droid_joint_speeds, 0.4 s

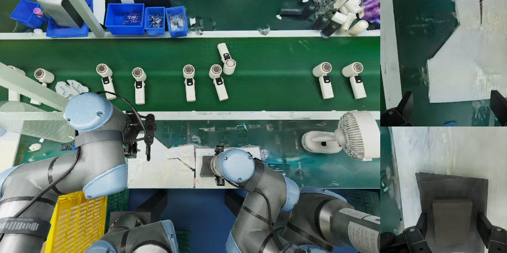R joints -29 -84 -145 -42 90 152, 264 -66 43, 0 -1 -100, -100 2 0, 61. L joints -77 -75 -133 -62 90 102, 360 230 140, 0 0 -100, -100 0 0, 88. Camera 263 38 739, 23 1 -97, 0 -100 -1

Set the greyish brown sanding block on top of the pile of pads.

[-0.04, 0.28, 0.11, -0.40, 0.00, -0.04, 0.00, 0.00, 0.00, 0.00, 0.00, 0.00, 0.00, 0.00]
